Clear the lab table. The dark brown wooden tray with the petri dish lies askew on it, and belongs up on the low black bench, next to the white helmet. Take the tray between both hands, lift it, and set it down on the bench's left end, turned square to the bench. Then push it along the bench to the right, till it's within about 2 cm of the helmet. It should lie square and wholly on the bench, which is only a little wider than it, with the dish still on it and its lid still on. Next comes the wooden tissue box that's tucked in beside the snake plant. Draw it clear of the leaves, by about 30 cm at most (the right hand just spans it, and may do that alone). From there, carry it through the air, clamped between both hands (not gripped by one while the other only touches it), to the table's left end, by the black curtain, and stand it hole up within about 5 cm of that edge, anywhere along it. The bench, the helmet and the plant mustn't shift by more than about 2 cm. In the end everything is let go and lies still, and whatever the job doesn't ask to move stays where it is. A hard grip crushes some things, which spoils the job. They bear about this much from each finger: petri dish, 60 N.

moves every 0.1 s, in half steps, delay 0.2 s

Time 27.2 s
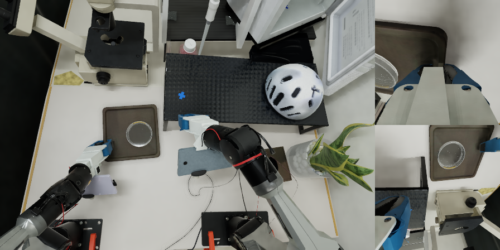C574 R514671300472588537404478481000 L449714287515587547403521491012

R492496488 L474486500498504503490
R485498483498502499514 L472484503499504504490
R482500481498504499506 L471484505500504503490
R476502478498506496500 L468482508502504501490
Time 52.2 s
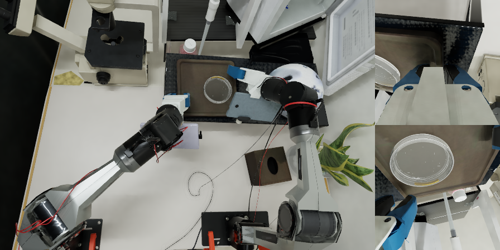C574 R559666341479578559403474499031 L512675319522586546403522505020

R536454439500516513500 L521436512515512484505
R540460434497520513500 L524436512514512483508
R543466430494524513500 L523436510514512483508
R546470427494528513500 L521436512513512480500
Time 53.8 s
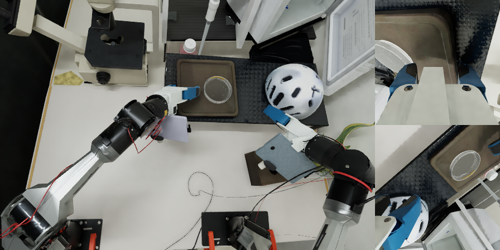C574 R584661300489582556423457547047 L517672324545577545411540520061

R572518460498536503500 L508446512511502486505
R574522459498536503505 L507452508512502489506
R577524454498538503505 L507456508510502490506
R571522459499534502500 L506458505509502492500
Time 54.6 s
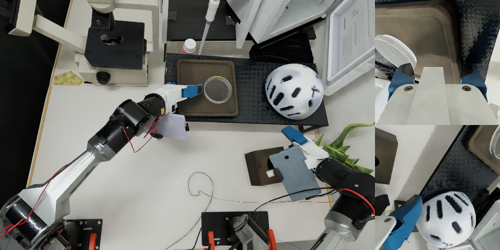C574 R601672284499586551448456573051 L517671326549574546413543522075

R565526450501536506500 L506474505506500492500
R559526455499534504500 L505476504505500494500
R551522459499530504505 L506478502505500494500
R547518463500526503505 L504480501504502495500
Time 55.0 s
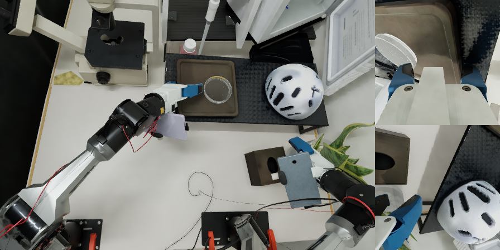C574 R608677276502587549465454582051 L518671327550573547413544523075

R545516466500524503500 L504482501504502495500
R539514470499522502500 L503482500504500495500
R536512475500518500500 L503484500
R532510479498514499500 L503484500
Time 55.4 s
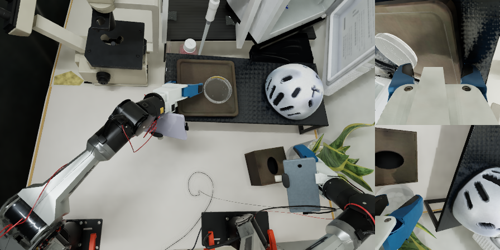C574 R611680271504587549476454585056 L518671327550572547414544524075

R529510482498514499500 L503484500
R529510482500514500500 L501486498
R530512478500514500500 L500486500
R530510478500514500500 L500488500
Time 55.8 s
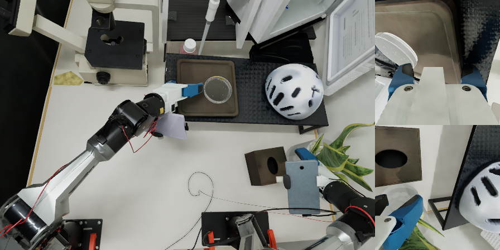C574 R613682269505588548481454586056 L518671327550572548414545524075

R528508484498512499500 L500490500
R526504487500510497500 L502490501
R523504490498508496500 L500490500
R525502492499508494500 L500490500
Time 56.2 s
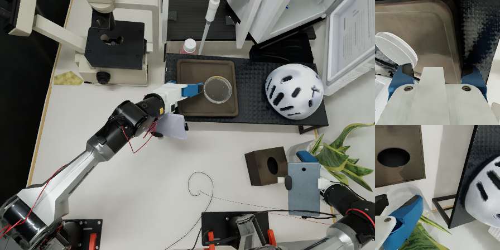C574 R614683268505587548485453587056 L518671327551572548414545524075

R525500492499506494500 L503490500
R522502492499506494500 L503490500
R521500493498506496500 L500490500
R517500495 L500492500
R514500496 L500492500
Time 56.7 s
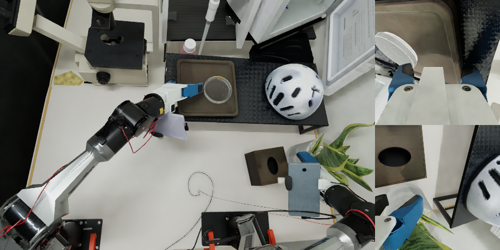C574 R615683267506587548486453587056 L518671327551572548414545524075

R510500497 L502492501
R507498498 L502492501
R503498500 L502492501
L502492501
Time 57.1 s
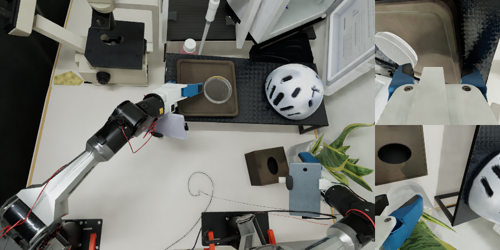C574 R616683266507588547487454588056 L518671327551572548414545523075

L502494501
L502494501
L502494501
L502494501
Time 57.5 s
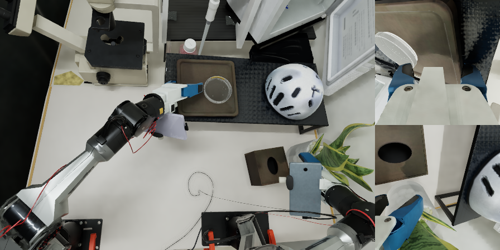C574 R616683266508588547487454588056 L518671327551572548414545523075

L502494501
L502494501
hold
hold
hold
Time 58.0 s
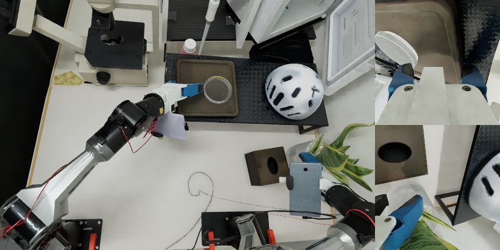C574 R616683266508588547487454588056 L518670327551571548414545523075

hold
L503500500
L507500501500502500500
L517498501501504498500
L526502500
L535508497500506503500
L544514496500506503500
L551516494498506503500
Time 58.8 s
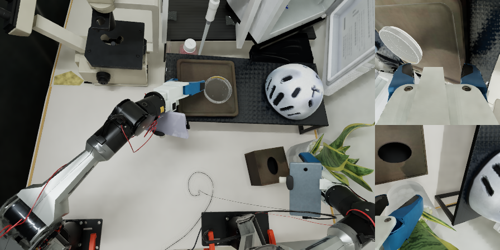C574 R616683266508588547487454588056 L520668328552570549415547525075

L555514492499506502500
L556516491498506503500
L557516492498506503500
L556518491499506502500
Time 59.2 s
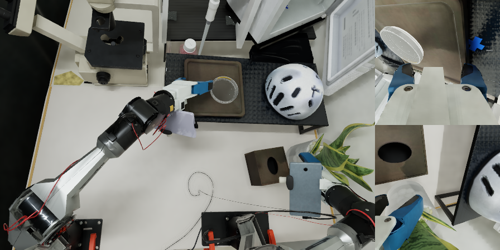C574 R616683266508588547487454588056 L527668328554570548416546527075

L553520491499506502500
L539520490
L536520490
L535520492
